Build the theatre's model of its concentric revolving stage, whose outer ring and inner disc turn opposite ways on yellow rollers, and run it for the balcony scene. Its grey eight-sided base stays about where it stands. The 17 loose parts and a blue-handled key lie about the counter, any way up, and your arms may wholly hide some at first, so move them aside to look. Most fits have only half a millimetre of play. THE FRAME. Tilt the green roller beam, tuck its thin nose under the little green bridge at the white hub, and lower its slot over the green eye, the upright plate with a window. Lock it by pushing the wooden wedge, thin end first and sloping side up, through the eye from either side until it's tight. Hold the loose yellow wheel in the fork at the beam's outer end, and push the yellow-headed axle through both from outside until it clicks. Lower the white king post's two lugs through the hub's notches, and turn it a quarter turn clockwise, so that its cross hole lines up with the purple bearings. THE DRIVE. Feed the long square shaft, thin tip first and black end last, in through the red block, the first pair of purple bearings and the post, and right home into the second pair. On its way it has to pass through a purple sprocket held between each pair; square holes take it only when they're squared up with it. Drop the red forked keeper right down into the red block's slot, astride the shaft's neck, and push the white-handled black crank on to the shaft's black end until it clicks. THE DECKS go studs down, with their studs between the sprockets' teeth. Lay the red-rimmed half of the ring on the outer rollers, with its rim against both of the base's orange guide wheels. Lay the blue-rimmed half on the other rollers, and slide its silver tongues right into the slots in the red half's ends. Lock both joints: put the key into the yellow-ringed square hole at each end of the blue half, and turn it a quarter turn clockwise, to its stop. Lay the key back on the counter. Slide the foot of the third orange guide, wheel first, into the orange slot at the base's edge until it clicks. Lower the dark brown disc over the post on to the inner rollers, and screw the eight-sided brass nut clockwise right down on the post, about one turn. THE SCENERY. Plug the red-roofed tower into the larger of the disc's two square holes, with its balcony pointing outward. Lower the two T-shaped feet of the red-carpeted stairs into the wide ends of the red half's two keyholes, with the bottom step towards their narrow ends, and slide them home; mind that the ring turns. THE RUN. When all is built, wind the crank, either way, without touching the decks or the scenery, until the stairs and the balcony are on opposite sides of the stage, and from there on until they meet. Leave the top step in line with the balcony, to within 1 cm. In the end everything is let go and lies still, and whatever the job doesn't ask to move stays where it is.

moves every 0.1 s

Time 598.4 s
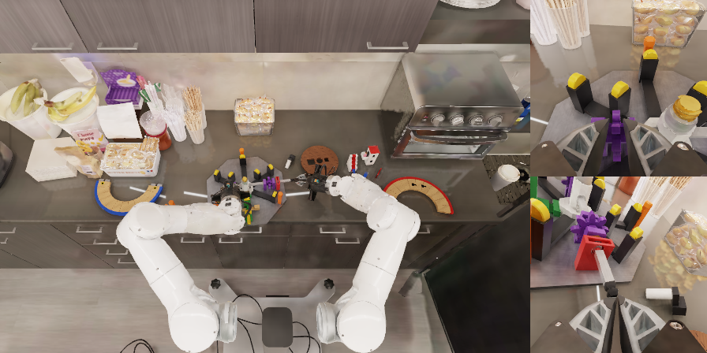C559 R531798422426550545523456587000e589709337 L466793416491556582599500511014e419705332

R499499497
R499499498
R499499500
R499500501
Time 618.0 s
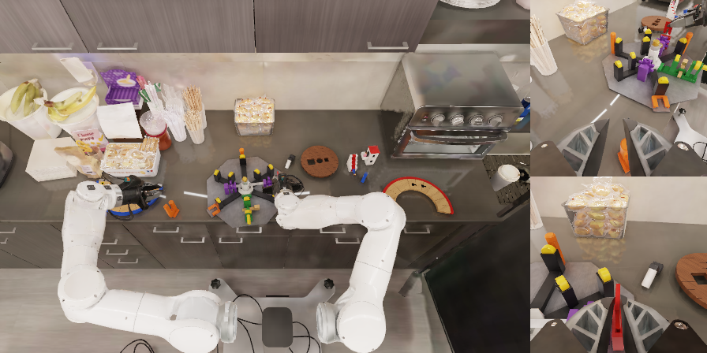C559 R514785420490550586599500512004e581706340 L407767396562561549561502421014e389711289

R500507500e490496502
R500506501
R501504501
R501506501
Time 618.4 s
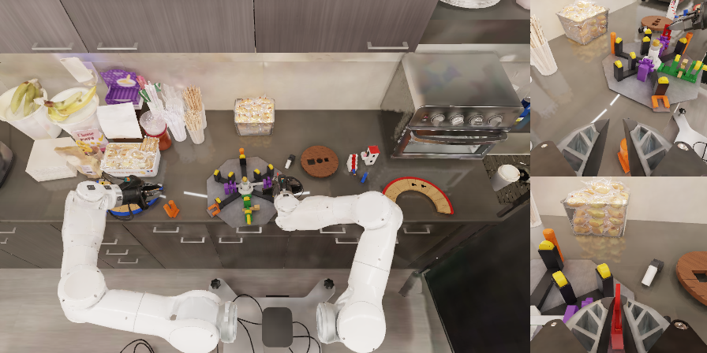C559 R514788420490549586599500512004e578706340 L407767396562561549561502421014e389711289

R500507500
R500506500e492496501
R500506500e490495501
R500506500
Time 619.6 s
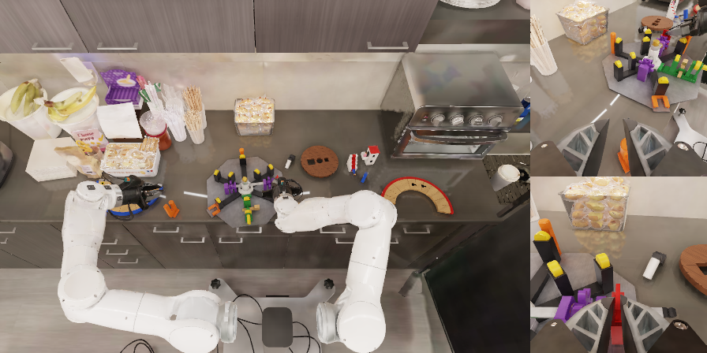C559 R514792420490549586599500512006e574706341 L407767396562561549561502421014e389711289

R500500500500500500506
hold
hold
hold
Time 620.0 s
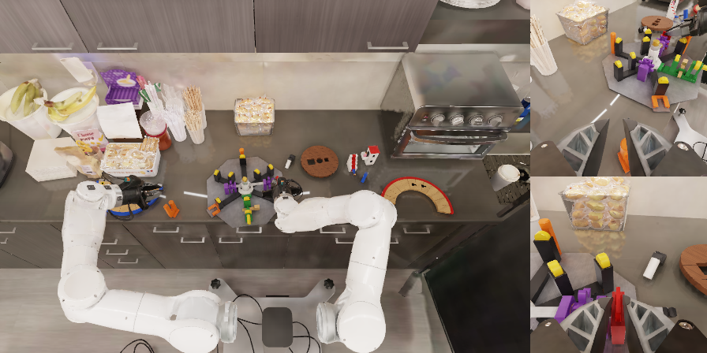C559 R514792420490549586599500512009e574705341 L407767396562561549561502421014e389711289

hold
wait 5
R501489489500500500530
R503478479500500500530
R506478490498503502517
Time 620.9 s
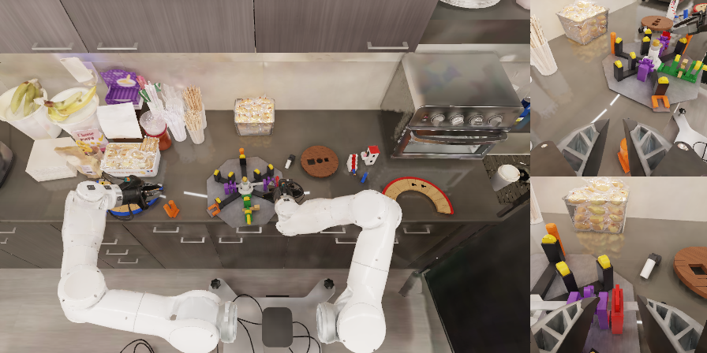C559 R515787416491550586599500511037e576701339 L407767396562561549561502421014e389711289

R508484504495507503500
R511491520494511504500
R512495531493513505500
R509499523495509504500
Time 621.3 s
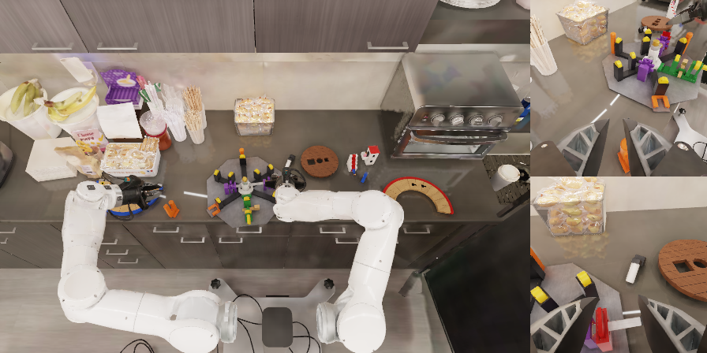C559 R520784423500558582600505496038e577702339 L407767396562561549561502421014e389711289

R507499524496508503500
R510503529494511503500
R509499528496510504500
R509506526496510503500
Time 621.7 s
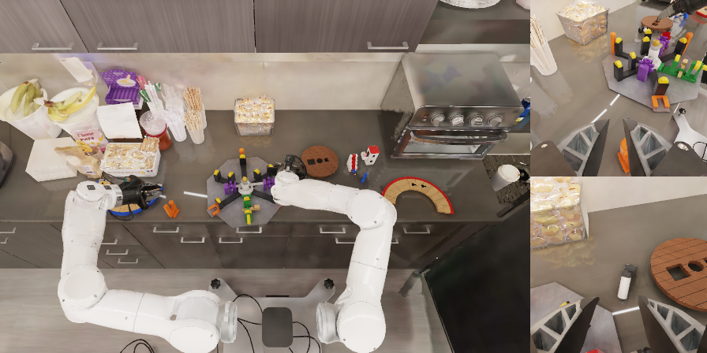C559 R524785434509564577598509481038e574705341 L407767396562561549561502421014e389711289

R510512527495511503500e480513508
R509512524495510503500e480513507
R507512518497507501500
R505514512498505501500
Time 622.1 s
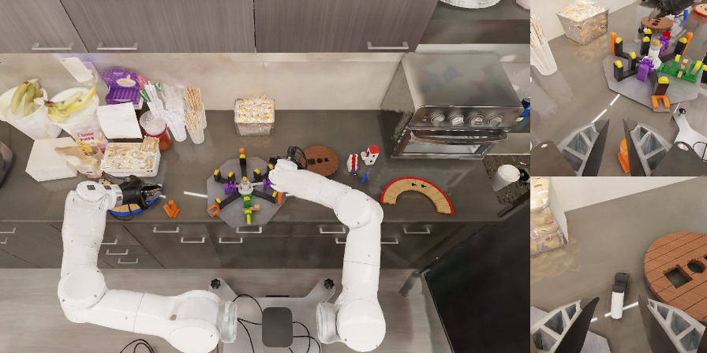C559 R528790443516568571594511469038e567711344 L407767396562561549561502421014e389711289

R502514508498504501500
R502511507498504501500
R501509505499503501500
R501507504
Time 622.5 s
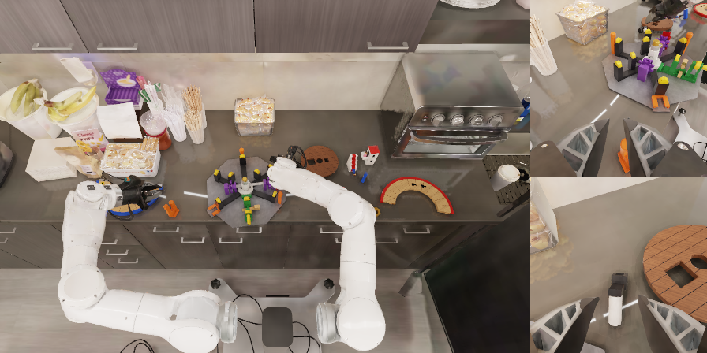C559 R529794445518570569593511464038e564715345 L407767396562561549561502421014e389711289

R501507503499502501500
R501507503
R501506503499502500500
R501506503
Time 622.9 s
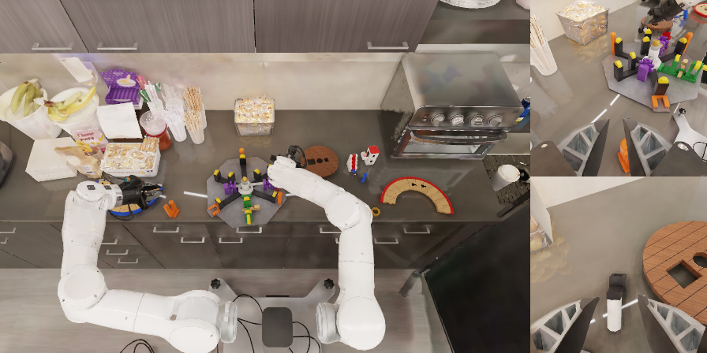C559 R529796447520570568592511462038e562717345 L407767396562561549561502421014e389711289

R500504501
R500503500
hold
hold
R502509506499501500500
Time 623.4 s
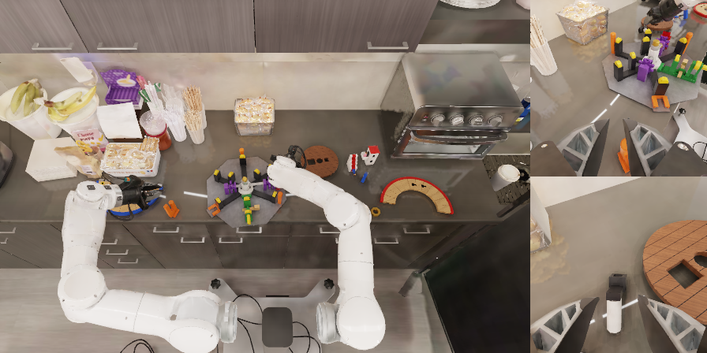C559 R530797448520570568591511461038e561719346 L407767396562561549561502421014e389711289

R504516512
R504515511499501499500
R504512509
R502509509
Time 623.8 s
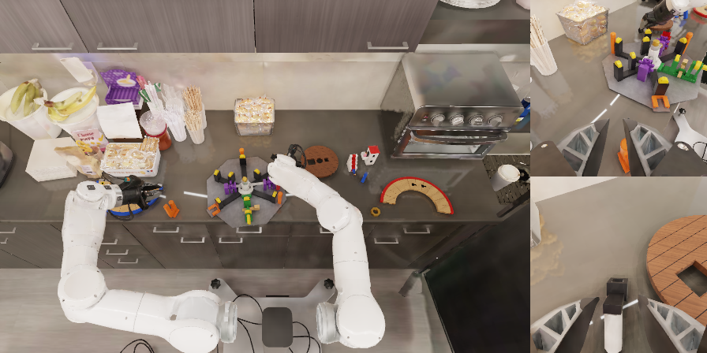C559 R531802452521571567591510460038e556725346 L407767396562561549561502421014e389711289

R503509507
R502507506
R502505504
R502504504
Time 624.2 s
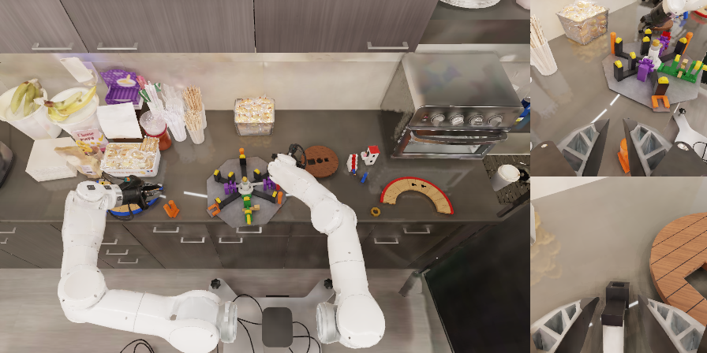C559 R531805454521571567591511460038e552727346 L407767396562561549561502421014e389711289

R503505504
R503505505
R502504504
R502501503
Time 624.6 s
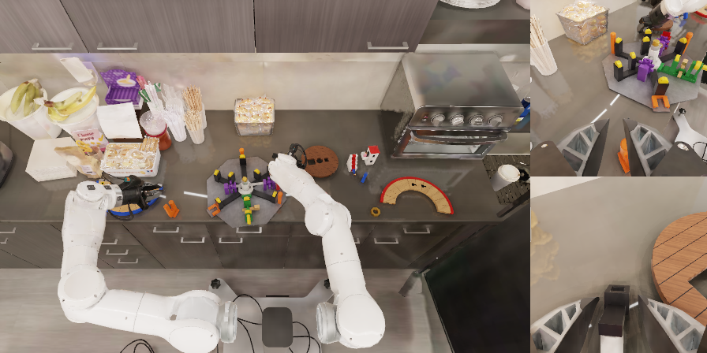C559 R532806456521571567591510460038e548727345 L407767396562561549561502421014e389711289

R501502501
R501502500
R501502500
R501502500
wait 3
R500500500
R500500500500500500462
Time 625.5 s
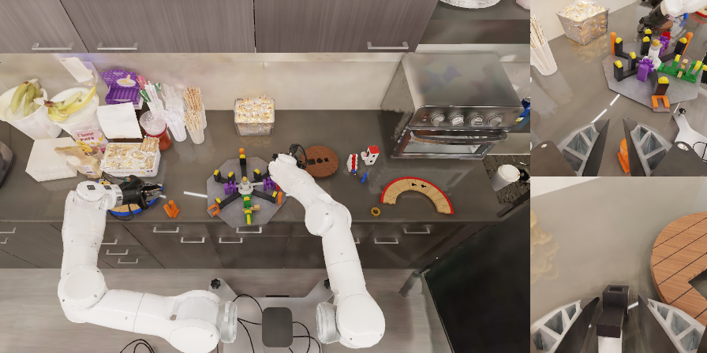C559 R532807456521571567591510460031e548727345 L407767396562561549561502421014e389711289

R500500500500500500462
R500500500500500500477
R500500500500500500479
R500500500500500500479
R500500500500500500479
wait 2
R500485500
R500470500
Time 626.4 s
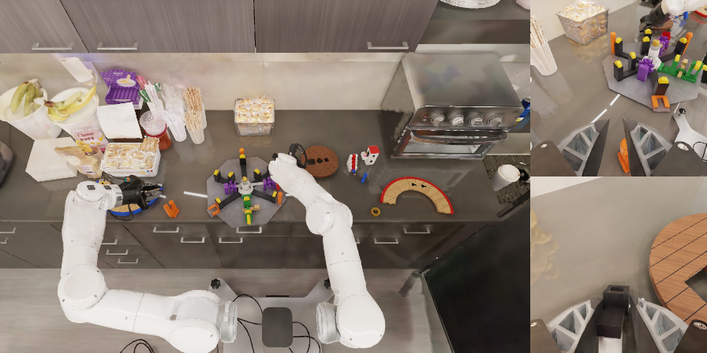C559 R532806455521571567591510460022e549726345 L407767396562561549561502421014e389711289

R505468500499496498490
R511478497496493496490
R518489494494490494490e528487500
R521493494494488492490e530491500
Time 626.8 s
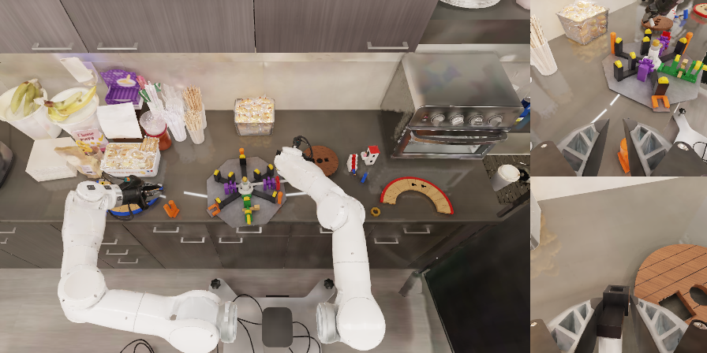C559 R537796454519574565596500472022e557716345 L407767396562561549561502421014e389711289

R520499491493488494490
R519498491493487493490
R521497492493487492490
R519497493493487492490
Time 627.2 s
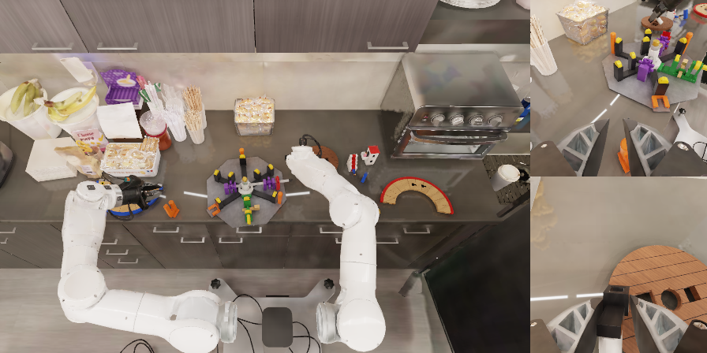C559 R545796449514579559599488492022e564711344 L407767396562561549561502421014e389711289

R518498492494486492490
R517498492494486493490
R516498491493486493490
R515498492494486493490
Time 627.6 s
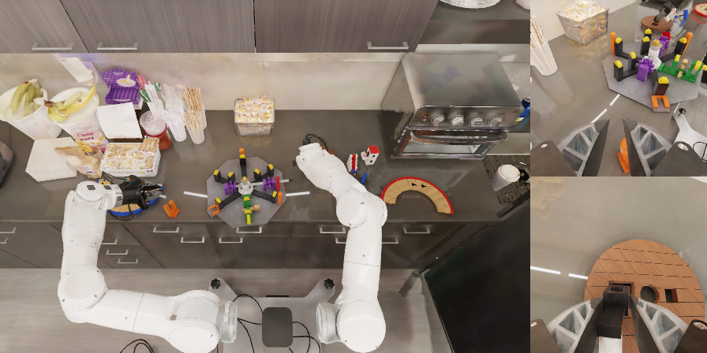C559 R550796446510584554596478516022e568707343 L407767396562561549561502421014e389711289

R513498491494486493490
R512498490494485493490
R509498491494485494490
R509499490494485494490
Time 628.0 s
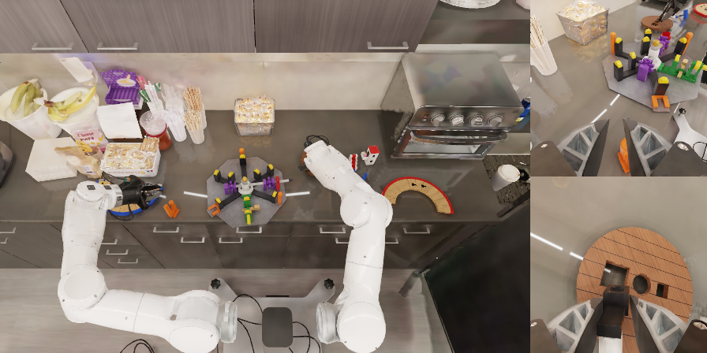C559 R554797441506588547588472539022e570704342 L407767396562561549561502421014e389711289

R506498490495485494490
R505498490495485494490
R502498490495484495490
R500498490495484495490
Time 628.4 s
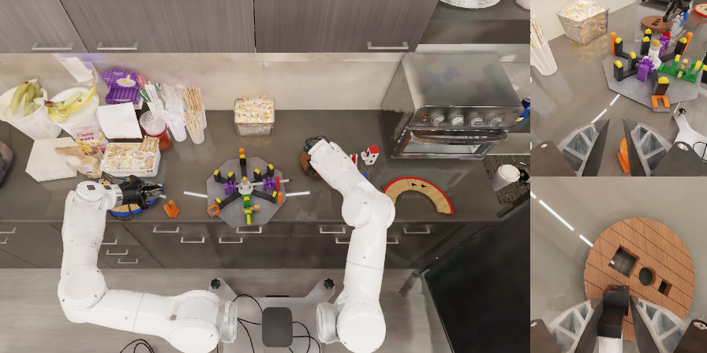C559 R555797436503591541574470561022e570701340 L407767396562561549561502421014e389711289

R498498490495484495490
R496499491496484495490
R495499491496484496490
R493500490495484496490
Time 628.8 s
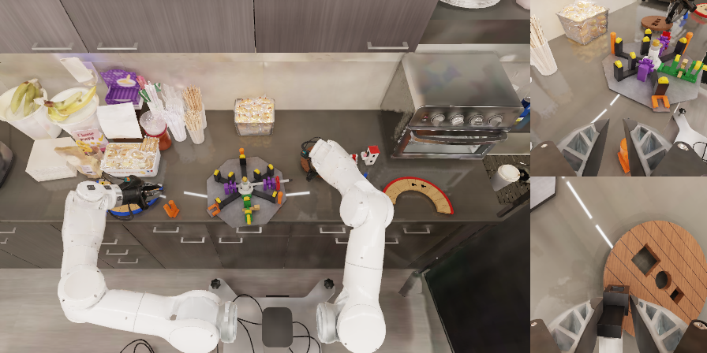C559 R553797432499594534555472579022e568699340 L407767396562561549561502421014e389711289

R492499491496484496490
R490498492497483496490
R489499492497483497490
R487500492496483497490
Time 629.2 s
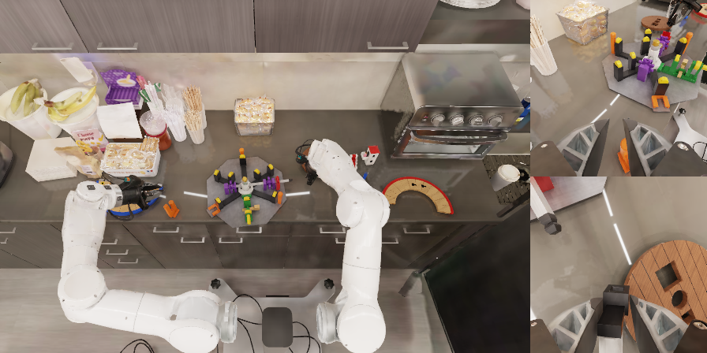C559 R548797428495596528532475592022e565698340 L407767396562561549561502421014e389711289

R486500493496484497490
R485502493497484497490
R485503492497484498490
R486502493497486499490
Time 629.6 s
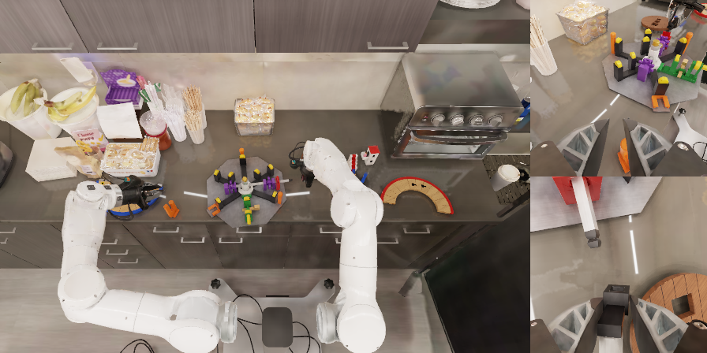C559 R542798424491597521509480598022e562699341 L407767396562561549561502421014e389711289

R489501495498489499490
R494500498500494499490
R495501499500496499490
R494501498499494499490
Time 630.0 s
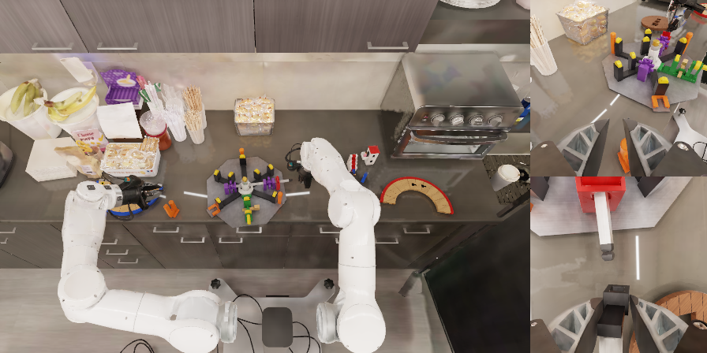C559 R539799423490598519499481598022e560700341 L407767396562561549561502421014e389711289

R494501497499494499490
R495500498499495499490
R494500498499495499490
R494501498499494499490
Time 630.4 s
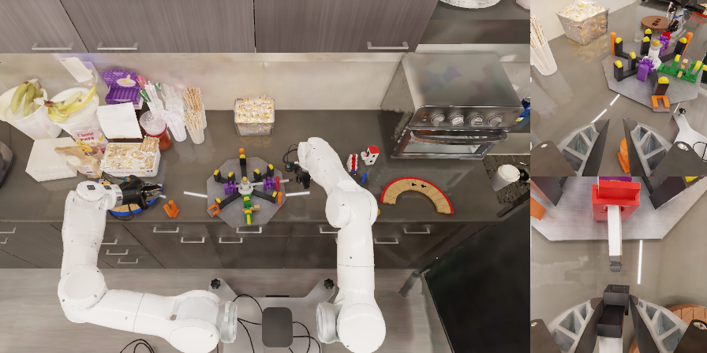C559 R536799422489598516491483598022e559701341 L407767396562561549561502421014e389711289

R496501498499496500490
hold
hold
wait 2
R497499501504500499490
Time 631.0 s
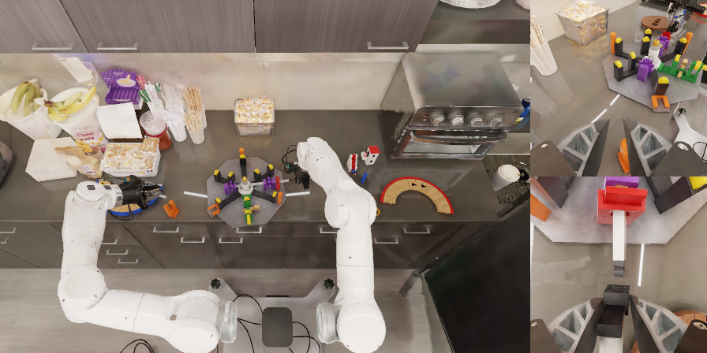C559 R535799422489598517489482598022e558701341 L407767396562561549561502421014e389711289

R494499501507500498490
R494498498506499498490
R495499498503499498490
R496499499502500499490
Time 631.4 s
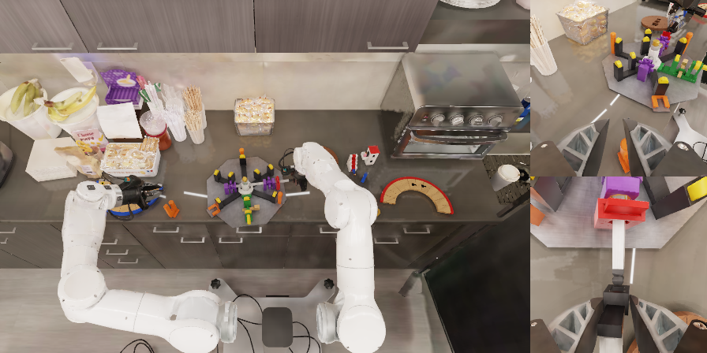C559 R533799422491597523488476596022e557697340 L407767396562561549561502421014e389711289

R495499499
R495499499
R494499500
R494499500
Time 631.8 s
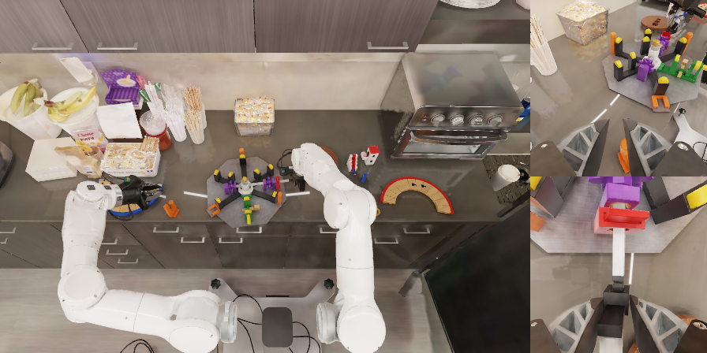C559 R532799421492597524488475596022e556696339 L407767396562561549561502421014e389711289

R495499500
R495499500
R494499499
R493500499
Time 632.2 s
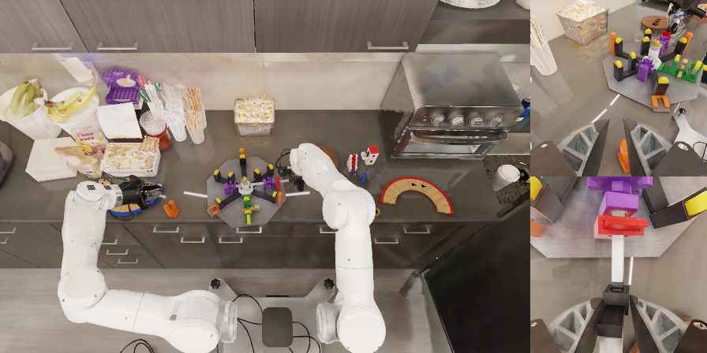C559 R531799421492597524488475596022e556696339 L407767396562561549561502421014e389711289

R494500499
R493500499
R492500499
R491500498
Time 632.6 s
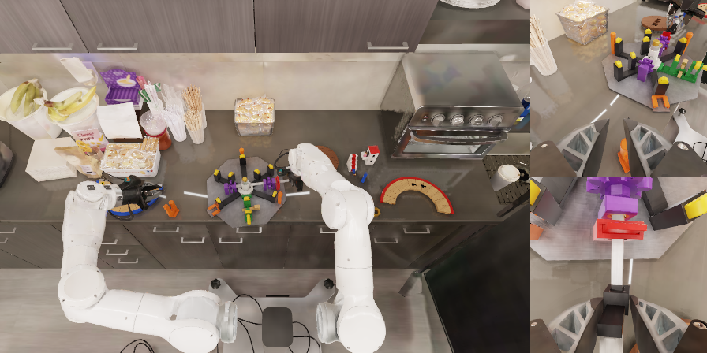C559 R530799421492597524488475596022e555696339 L407767396562561549561502421014e389711289

R492499498
R495499499
R497500499
R497500499
R497500499
R497500499
R497500499
R497500499
R497500499
R496500499
R496500499
R495500499
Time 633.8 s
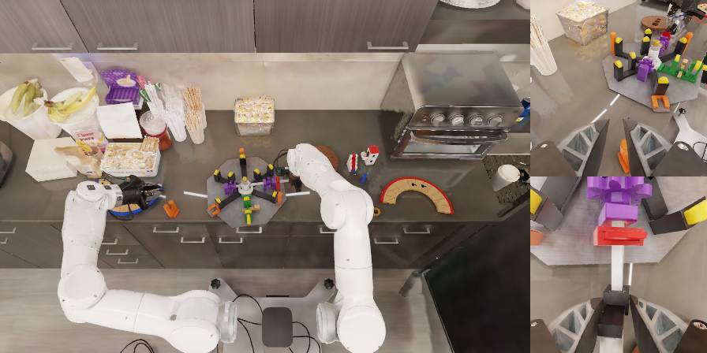C559 R529799421492597524488475596022e554696339 L407767396562561549561502421014e389711289

R495500499
R495500499
R495499499
R495499499
R495500499
R495500499
R495500499
R495499499
R495499499500499501514
R495500499500499501512
R496500499500500500509
R502500501
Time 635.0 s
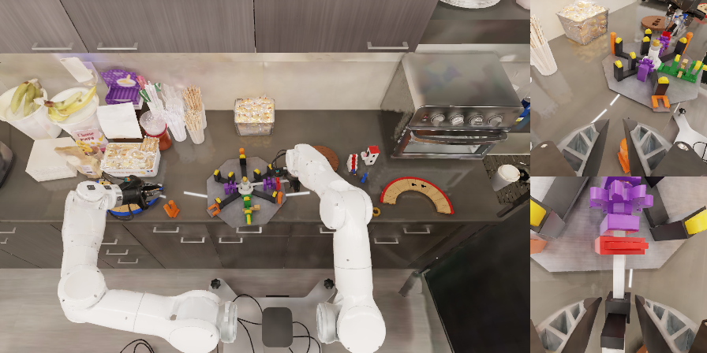C559 R527799421492597524488475596033e554696339 L407767396562561549561502421014e389711289

R502500501
R502499501
R502499501
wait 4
R503486496500498500540
R506471492501497500540
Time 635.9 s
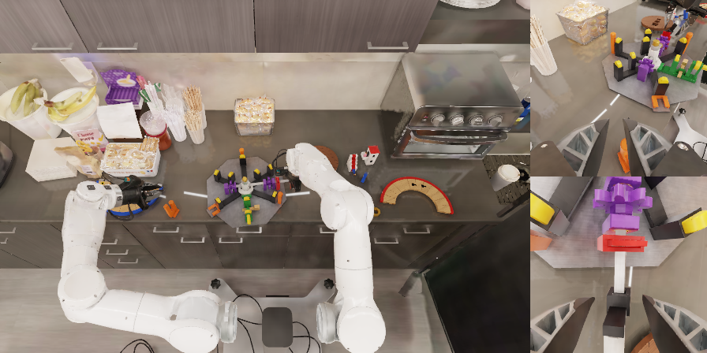C559 R528795420492597524486475596057e554694338 L407767396562561549561502421014e389711289

R511473493502493498527
R515484494502489496508
R519491493502486495500
R521492494503484495500
